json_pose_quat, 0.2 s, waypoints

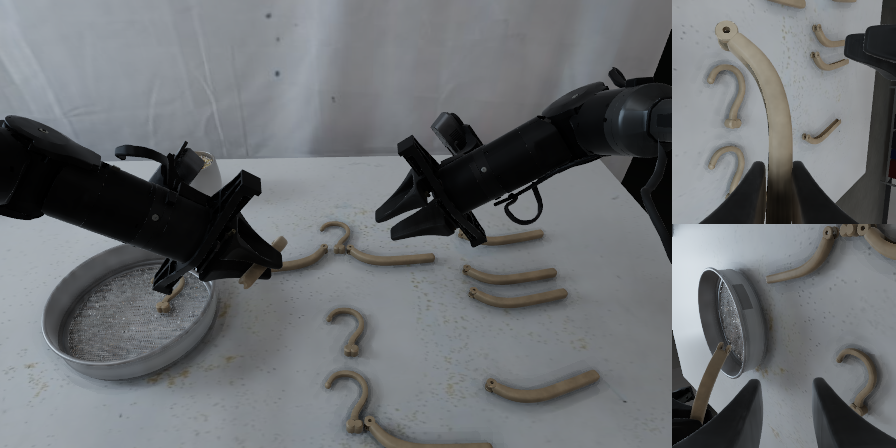R 422 -91 138, 8 78 -62, -5 -61 -79, 29. L 340 54 155, 17 -75 -65, 2 -65 76, 12. Camera 2 -16 485, 77 -1 -64, -2 -100 -1
{"right": {"position": [0.422, -0.091, 0.138], "rotation": [0.438, -0.898, 0.039, -0.024], "gripper": 0.029}, "left": {"position": [0.340, 0.054, 0.155], "rotation": [0.415, 0.906, 0.043, 0.073], "gripper": 0.012}}

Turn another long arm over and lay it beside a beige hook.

{"right": {"position": [0.434, -0.157, 0.107], "rotation": [0.321, -0.912, -0.226, -0.120], "gripper": 0.030}, "left": {"position": [0.322, 0.058, 0.116], "rotation": [0.316, 0.913, -0.217, 0.139], "gripper": 0.000}}
